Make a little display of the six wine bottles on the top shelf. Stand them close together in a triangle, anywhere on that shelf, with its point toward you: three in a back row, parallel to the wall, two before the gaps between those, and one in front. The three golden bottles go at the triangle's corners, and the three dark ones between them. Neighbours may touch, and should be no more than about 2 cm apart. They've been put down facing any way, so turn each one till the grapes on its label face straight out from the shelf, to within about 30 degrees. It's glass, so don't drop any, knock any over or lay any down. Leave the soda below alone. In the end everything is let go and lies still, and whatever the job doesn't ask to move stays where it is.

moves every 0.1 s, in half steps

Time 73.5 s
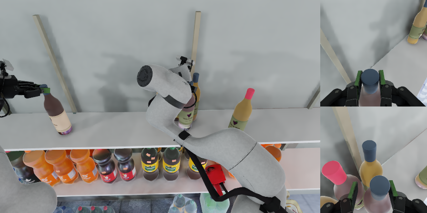C540 R533615422552555565578500437054e567630296 L371609412563543565572500430030e401623285

R509480490500500498506 L500498502500500500471
R501452476506500494500 L500498502500500500471
R490430461513500489500 L500498502500500500471
R481412453517500483500
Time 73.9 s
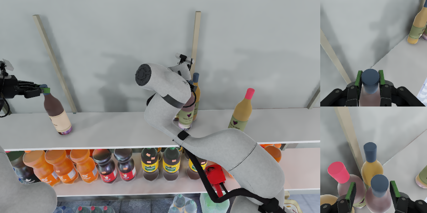C540 R531611420552553567578502437061e566630295 L371609412563543565572500430029e401623285

R497408446517498479500 L502474502
R519410445517498479500 L502450502
R561430451515496481500 L508442500500496500490
R595448457513496479500 L516432499504494498490
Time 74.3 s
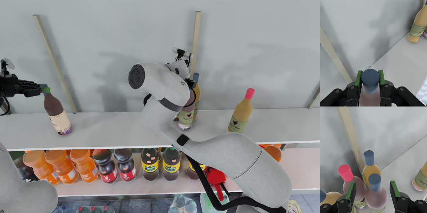C540 R530600414552546572579504439061e567626290 L371609413562546564572499431029e401624287

R612470462509494480500 L528426494506492496490
R598490467505496482500 L527426489508492494490
R600500462505496484500 L547424487508488492490
R600506460503496484500 L565422480511486491490
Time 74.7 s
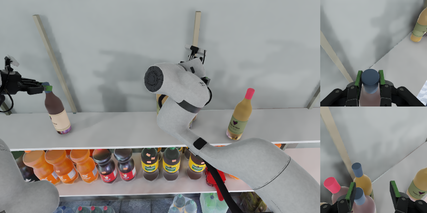C540 R542595411552542575581505441061e576620279 L373607415557549565575501434029e402623286

R609508456503494484500 L586422473511486489490
R594510459503496486500 L578426466513490485490
R599512455503494486500 L586436461513492483490
R601514454503494486500 L588448459513490483490
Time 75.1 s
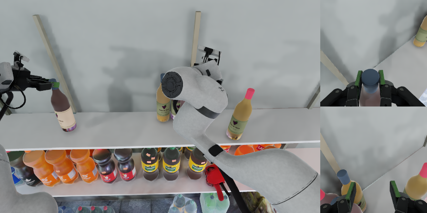C540 R554594408551538577582504443061e582616267 L382603415552550570579502439029e406619276

R609516454503492486500 L596456459513490485490
R593518457501494488500 L586456459513494485490
R595520455501494488500 L591456457513494485490
R595524455501492488500 L591456457511490485490
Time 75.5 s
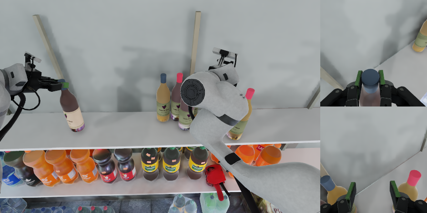C540 R564594405551535578583504444061e585615257 L392603414549549572582502443029e407616266

R605524454501492490500 L594456459511488487490
R588524459501492490500 L582456461511492487490
R591526457501492490500 L584456461511492489490
R591528455501492490500 L586458463511488489490
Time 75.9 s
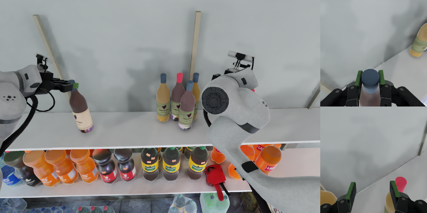C540 R576594402549532581585503447061e588615247 L403603412546548575585501447029e407615257

R601530454501492490500 L592458465511486491490
R580528460498492492500 L574456466511488491490
R566528462498492492500 L578456466511488491490
R550528467498492494500 L578458466511486491490
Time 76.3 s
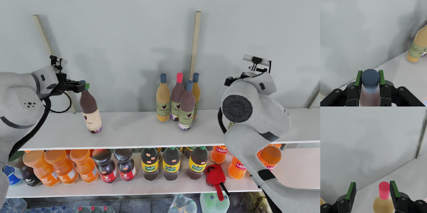C540 R587594399548530582586503449061e591616239 L415603411542548577588501452029e408615251

R546528471498492494500 L580458468510484493490
R537526476498494494500 L590458469510482493490
R527524479496496494500 L594458469510482493490
R517520483496496494500 L590458471510482493490
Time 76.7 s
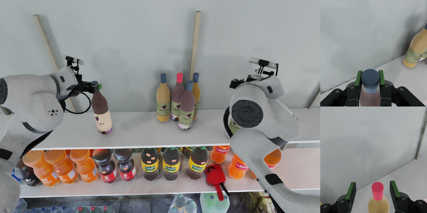C540 R591595397546529583587503451061e592617236 L431604410536547580591501459029e411615247

R513518485496496494500 L588458471510482495490
R513518487496496494500 L586458473510480495490
R513518487496498494500 L580456474512480495490
R513516487496498494500 L581456479512480495490
